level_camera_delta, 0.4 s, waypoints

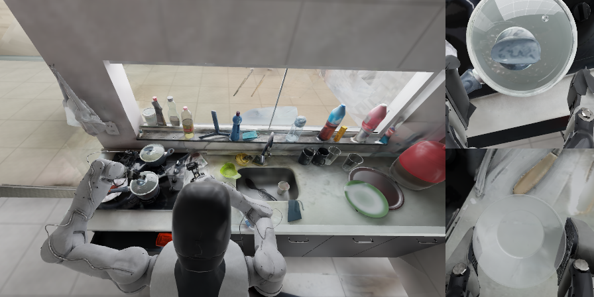R -142 1010 648, -32 72 61, 88 0 47, 71. L -470 884 584, 12 88 45, 97 0 -26, 90. Camera 1291, 2 74 67, 100 -3 0

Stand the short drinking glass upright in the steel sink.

R596491512500515500460 L461541412512516512479
